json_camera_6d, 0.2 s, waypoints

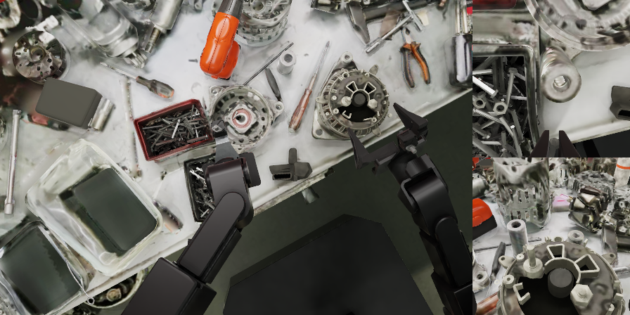R 267 -70 1032, -44 -81 38, 88 -47 3, 99. L -5 29 1103, 5 -4 100, 97 -25 -6, 6. Camera 1212, 0 -7 -100
{"right": {"position": [0.267, -0.070, 1.032], "rotation": [-0.150, -0.349, -0.925, 0.883, -0.468, 0.034], "gripper": 0.099}, "left": {"position": [-0.005, 0.029, 1.103], "rotation": [-0.256, -0.966, -0.030, 0.965, -0.254, -0.063], "gripper": 0.006}}

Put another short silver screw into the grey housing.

{"right": {"position": [0.267, -0.070, 1.032], "rotation": [-0.150, -0.349, -0.925, 0.883, -0.468, 0.034], "gripper": 0.099}, "left": {"position": [0.008, 0.000, 1.095], "rotation": [-0.224, -0.972, -0.069, 0.972, -0.218, -0.084], "gripper": 0.000}}
